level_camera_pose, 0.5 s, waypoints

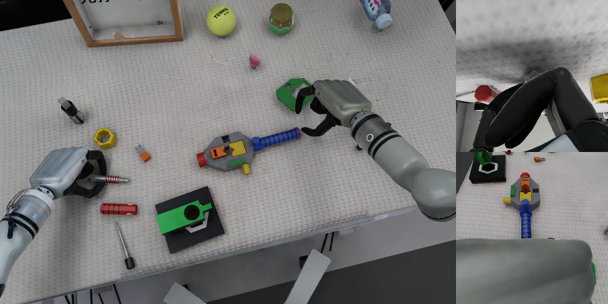R 153 711 311, -71 69 -16, -25 -2 97, 32, tips -17 95 112, -33 122 134, -29 87 77, -41 86 60, -60 81 54. L -252 764 201, 72 69 -5, 8 -1 100, 12, tips 14 97 106, 40 109 135, 36 84 80, 49 85 63, 64 81 53. Camera 770, 0 95 32, 100 0 0
R538678328429569484475498597032t500500500i500500500m500500500r500500500l500500500 L437691300572569495508499600012t500500500i500500500m500500500r500500500l500500500

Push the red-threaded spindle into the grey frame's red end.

R538678328429569484475498597039 L437683300572569495508499600000t500500501
